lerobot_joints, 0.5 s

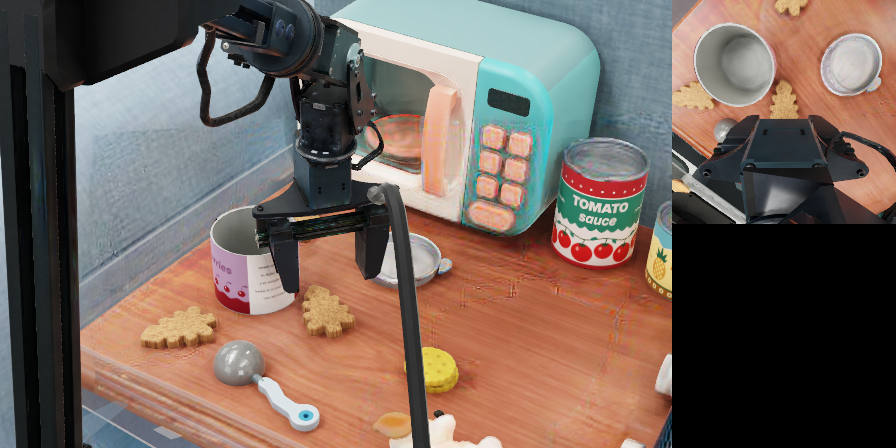R joints 15 11 20 1 57 -39, 306 82 54, 1 0 -100, 80 -60 0, 47. Camera -163 -275 495, 66 49 -57, 60 -80 0
{"j1.pos": 14.8, "j2.pos": 10.7, "j3.pos": 19.6, "j4.pos": 0.9, "j5.pos": 57.4, "j6.pos": -38.7, "grip.pos": 96}

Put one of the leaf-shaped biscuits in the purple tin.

{"j1.pos": 14.3, "j2.pos": 12.7, "j3.pos": 21.0, "j4.pos": 1.4, "j5.pos": 54.0, "j6.pos": -39.3, "grip.pos": 97}
